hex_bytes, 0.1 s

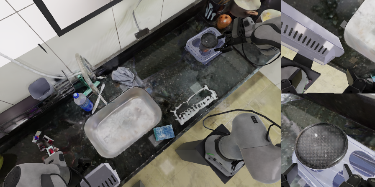R 466 892 623, -63 75 19, 30 1 96, 88. L -224 819 -113, 33 94 -11, 30 0 95, 88. Camera 1027, 0 95 32, 100 0 0

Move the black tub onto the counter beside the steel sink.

80F80082F800800800000800800800800800800007
